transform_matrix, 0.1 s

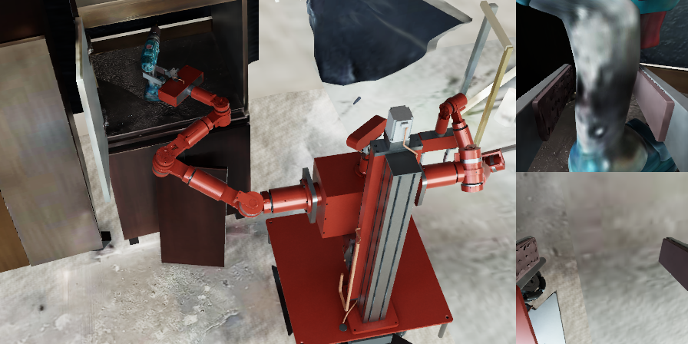R 368 -415 -338, 0 -1 -100, -1 -100 1, 94. L 591 633 136, 69 72 -1, 72 -69 -6, 45. Base. Head 33 13. Camera -1480 658 2032, 63 -12 -77, -19 -98 0
right matrix: 1.000 -0.006 -0.003 0.368 -0.006 -1.000 -0.009 -0.415 -0.003 0.009 -1.000 -0.338; gripper: 0.094
left matrix: 0.050 0.718 0.694 0.591 -0.034 -0.693 0.720 0.633 0.998 -0.060 -0.010 0.136; gripper: 0.045
base: 0.000 0.000 0.000
head: 0.575 0.234

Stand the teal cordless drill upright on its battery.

right matrix: 1.000 -0.006 -0.003 0.368 -0.006 -1.000 -0.010 -0.415 -0.003 0.010 -1.000 -0.338
left matrix: 0.045 0.719 0.694 0.590 -0.035 -0.693 0.720 0.632 0.998 -0.056 -0.006 0.132; gripper: 0.000
head: 0.572 0.234
